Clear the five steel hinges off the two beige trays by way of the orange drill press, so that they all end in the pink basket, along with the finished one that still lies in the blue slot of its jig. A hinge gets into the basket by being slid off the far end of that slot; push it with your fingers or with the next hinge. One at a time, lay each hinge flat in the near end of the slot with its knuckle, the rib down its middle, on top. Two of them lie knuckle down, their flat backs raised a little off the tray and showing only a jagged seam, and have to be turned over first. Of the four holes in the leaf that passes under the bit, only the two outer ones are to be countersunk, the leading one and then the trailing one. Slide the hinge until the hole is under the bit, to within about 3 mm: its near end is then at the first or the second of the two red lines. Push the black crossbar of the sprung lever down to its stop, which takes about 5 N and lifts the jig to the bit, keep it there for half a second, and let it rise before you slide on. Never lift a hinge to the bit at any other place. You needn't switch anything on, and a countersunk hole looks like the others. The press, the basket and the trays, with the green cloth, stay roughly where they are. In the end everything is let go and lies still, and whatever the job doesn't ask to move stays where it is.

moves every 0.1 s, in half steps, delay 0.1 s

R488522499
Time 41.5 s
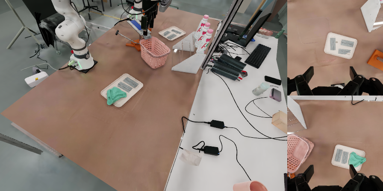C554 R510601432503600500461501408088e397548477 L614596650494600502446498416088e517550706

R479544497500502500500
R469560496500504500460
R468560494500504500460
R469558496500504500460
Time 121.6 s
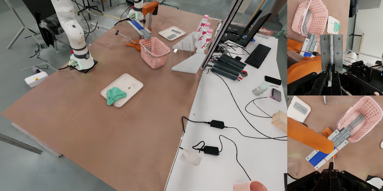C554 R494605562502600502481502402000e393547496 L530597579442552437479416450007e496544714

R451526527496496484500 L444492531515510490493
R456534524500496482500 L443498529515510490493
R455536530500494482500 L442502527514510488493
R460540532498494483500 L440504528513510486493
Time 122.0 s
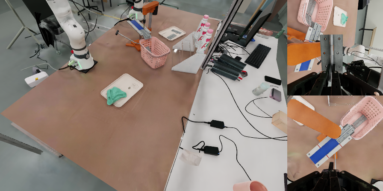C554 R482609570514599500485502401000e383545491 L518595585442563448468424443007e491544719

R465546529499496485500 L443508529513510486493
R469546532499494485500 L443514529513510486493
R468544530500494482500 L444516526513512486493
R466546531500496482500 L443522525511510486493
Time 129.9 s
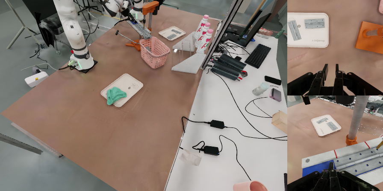C554 R489663592569571517524500403000e396549503 L543648634500600500428500431022e478545727

R504498489 L557530525500496500500
R498498496 L556532523500494500500
R497498499 L557532520
R497496499 L557532520500496500500
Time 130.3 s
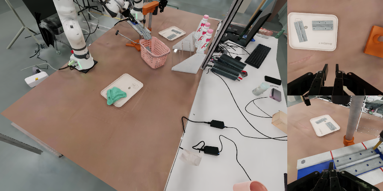C554 R490663590568571517524500403000e396549502 L556654639500600500431500428022e483544723

R497496499 L556532521
L557532520500496500500
L556534518500494500500
L556534518
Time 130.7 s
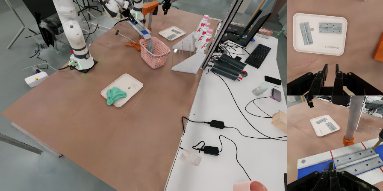C554 R489663590569571517524500403000e395549502 L568661643500600500434500425022e490544719

L556536518500496500500
L555536519500494500500
L555536519
L556536518500496500500
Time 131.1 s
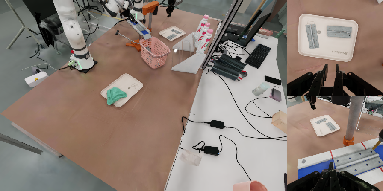C554 R489663590569571517524500403000e395549502 L579669648500600500436500423022e499544714

L556536517
L556536517500496500500
L554536518500494500500
L555538519
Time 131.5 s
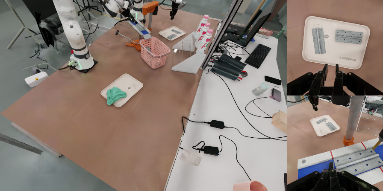C554 R489663590569571517524500403000e395549502 L591677652500600500439500420022e509547709

L554542518500496500500
L553542516500494500500
L547544514
L538540512500496500500
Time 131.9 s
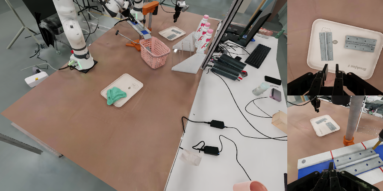C554 R489663590569571517524500403000e395549502 L602686656499600500443500418022e519550706

L526530507
L518524504
L513522503
L511524504499498498500
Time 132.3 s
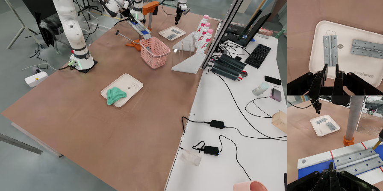C554 R489663590569571517524500403000e395549502 L607692657499600500444500417022e526554703

L511520504
L504508500
L503506501
L504510500
